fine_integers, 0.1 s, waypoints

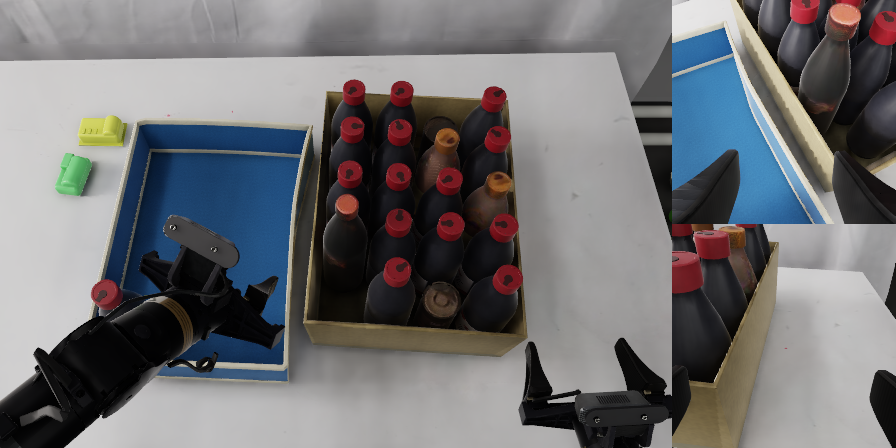R 180 -294 166, 97 2 -26, 2 -100 2, 100. L 258 89 239, 63 -40 -67, -53 -85 1, 53. Camera -3 0 865, 46 -2 -89, -2 -100 1
18047,-29420,16632,24874,504,19168,9980,25791,8920,23878,25659,-7320,11429,5337

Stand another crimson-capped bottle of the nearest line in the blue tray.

18049,-29422,16637,24871,506,19168,9980,25637,1922,22878,25286,-8627,10863,5438
